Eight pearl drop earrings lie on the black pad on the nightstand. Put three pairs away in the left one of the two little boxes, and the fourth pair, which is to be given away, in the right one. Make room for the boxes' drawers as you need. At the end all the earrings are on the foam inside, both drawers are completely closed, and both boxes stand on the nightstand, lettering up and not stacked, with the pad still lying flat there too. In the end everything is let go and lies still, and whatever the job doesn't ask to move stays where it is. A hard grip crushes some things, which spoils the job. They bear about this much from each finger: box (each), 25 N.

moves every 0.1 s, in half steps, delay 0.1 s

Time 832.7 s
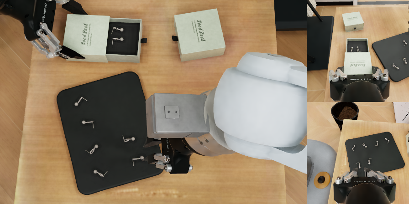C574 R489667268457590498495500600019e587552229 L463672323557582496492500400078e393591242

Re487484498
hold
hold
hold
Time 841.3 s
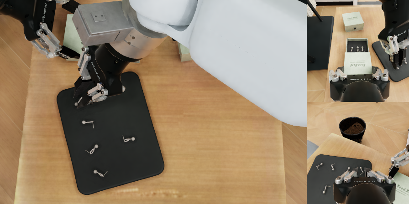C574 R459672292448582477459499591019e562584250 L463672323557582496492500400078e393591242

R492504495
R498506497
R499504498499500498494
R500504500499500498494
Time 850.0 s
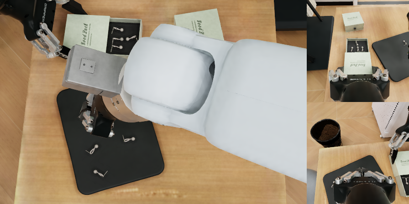C574 R462665285451587508516500599005e569556240 L463672323557582496492500400078e393591242

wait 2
R512488523
R525480548500498500500
R534482571
R539490575503498501500
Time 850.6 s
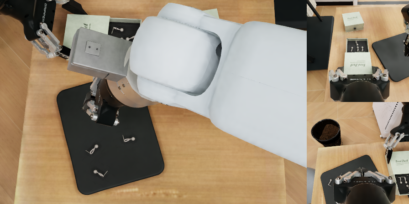C574 R465662290451587506514501599005e568556240 L463672323557582496492500400078e393591242

R533496562
R533502562
R534502564500498500500
R531504558
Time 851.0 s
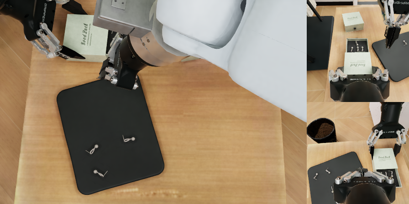C574 R471661302450587506512500599005e568558241 L463672323557582496492500400078e393591242

R529506555e502534515
R527506552500498500500e502538515
R521506546
R518506538
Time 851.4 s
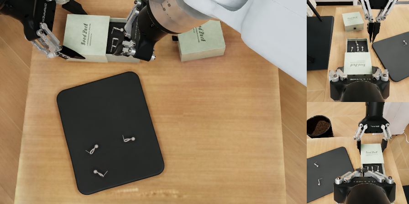C574 R478661314450587505511500599005e567563243 L463672323557582496492500400078e393591242

R511514522
R508518514
R503524505e505530509
R500526500e510532508
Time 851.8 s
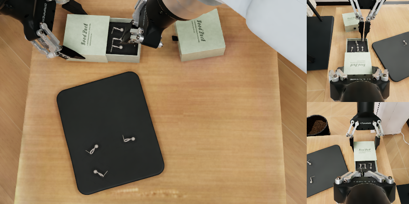C574 R480664317451587506511499599005e567566244 L463672323557582496492500400078e393591242

R498522497
R501518502
R503516501
R501514502
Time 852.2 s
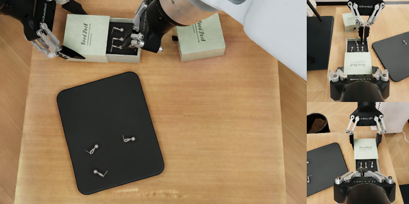C574 R479668317450587505511500599005e568570245 L463672323557582496492500400078e393591242

R502510499500498500514
R503506501500498500510e508516502
R502504499500500500507e508516502
hold
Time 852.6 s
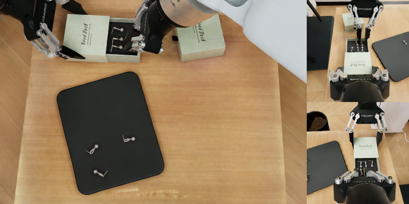C574 R479669317450587505510500599014e569571245 L463672323557582496492500400078e393591242

R500474496500500500505
R499448491500502500505
R494454466500506500500
R490480441501508502500
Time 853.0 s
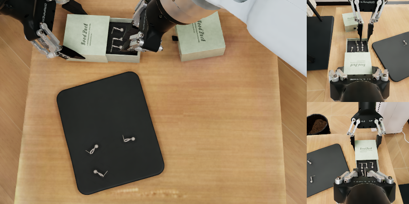C574 R479663316451587506512500599018e570569244 L463672323557582496492500400078e393591242

R486496419498506501500
R492498444
R489496448500502500500
R491498440502508499500
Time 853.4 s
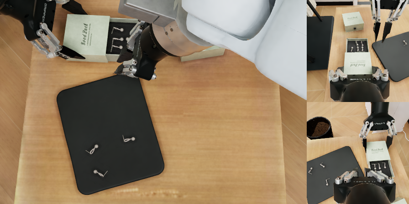C574 R477662304451587508517500599018e577565241 L463672323557582496492500400078e393591242

R486496419500506500500e521466478
R490496445e501458483
R498502450502504499500
R494504440502508499500
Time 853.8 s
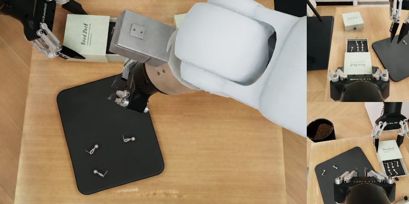C574 R475662293451586511522500597018e580560237 L463672323557582496492500400078e393591242

R487506417497506499500e506470482
R489500448e489460486
R496506451502502499500
R495512442502506499500
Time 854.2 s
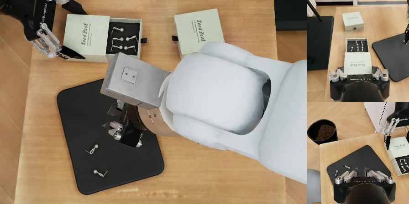C574 R473663282452586513528501596018e581555234 L463672323557582496492500400078e393591242

R490514426499506498500e493476488
R489506448e482468490
R497506460502500499500
R498506466502504499500
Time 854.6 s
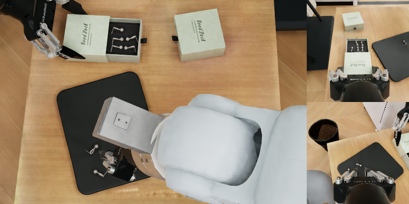C574 R472665271453587516532500595018e579551233 L463672323557582496492500400078e393591242

R496506463
R493502469e488484496
R493502476500500500500e485482495
R499504482
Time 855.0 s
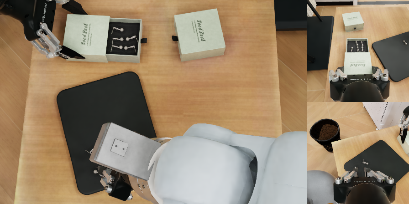C574 R471666265453587517534500594018e578549232 L463672323557582496492500400078e393591242

R499504482500502500500
R497502483
R496502482
R495500484
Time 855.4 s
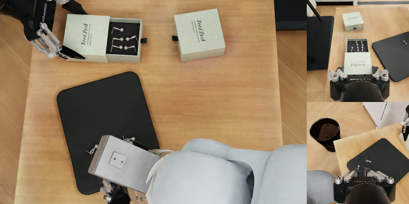C574 R471667263454587518536500593018e577548232 L463672323557582496492500400078e393591242

R495500489
R495498496
R496498498
R496498498
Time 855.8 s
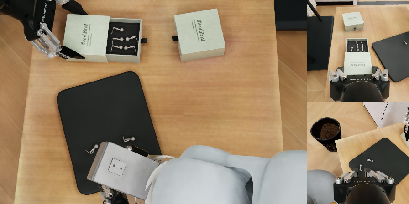C574 R471667261453587517536500593018e577548232 L463672323557582496492500400078e393591242

hold
hold
R492512502
R484524508
R484526508
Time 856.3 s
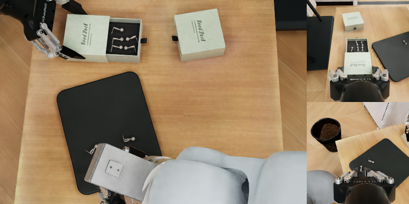C574 R470668261453587517535500594018e576549233 L463672323557582496492500400078e393591242

R490522506
R494516506
R497512507
R499508505e507518507
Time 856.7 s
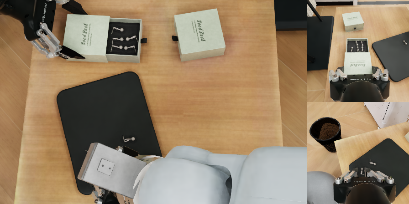C574 R467672262453587517535500594018e573552236 L463672323557582496492500400078e393591242

R499506503e509518506
R499504503500502500494
R501504502500502500494
R501504502500502500491
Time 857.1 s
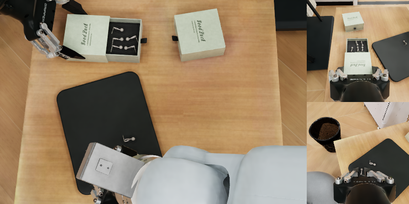C574 R467672262453587517535500594016e574553237 L463672323557582496492500400078e393591242

R502504503500502500492
R503492505500502500494
R503478505500500500495
R502458508
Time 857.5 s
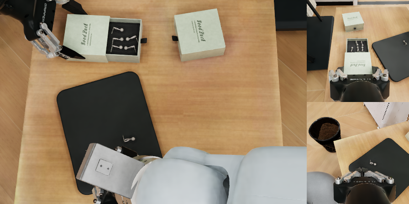C574 R467672262454587517535500593005e574553236 L463672323557582496492500400078e393591242

R500444512
R498460513
R498482508501502502504
R500496500
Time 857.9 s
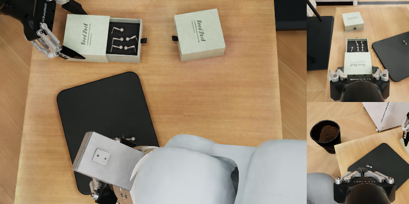C574 R467665264453587518535500594005e576549233 L463672323557582496492500400078e393591242

R500496500
R500496500
R500496500
hold
hold
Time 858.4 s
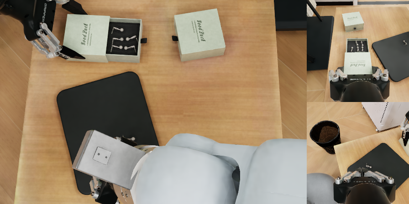C574 R467665264453587518536500593005e576549233 L463672323557582496492500400078e393591242

hold
R505490527500496500500
R510482555500492500500
R512484558
R512492558502496499500
